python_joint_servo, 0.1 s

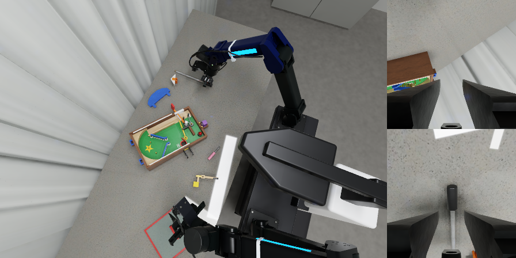R joints -13 129 89 -39 2 -9, 437 -342 60, 13 -3 -99, 6 100 -2, 38. L joints 18 67 30 -2 14 46, 326 313 218, 77 0 -64, 36 82 44, 30. Camera 303 190 962, 11 -26 -96, -92 -39 0
right.servo_j([-0.219, 2.254, 1.555, -0.687, 0.042, -0.161])
right.gripper.move(0.038)
left.servo_j([0.312, 1.168, 0.518, -0.042, 0.252, 0.805])
left.gripper.move(0.030)

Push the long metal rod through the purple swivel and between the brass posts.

right.servo_j([-0.225, 2.283, 1.551, -0.645, 0.014, -0.200])
right.gripper.move(0.037)
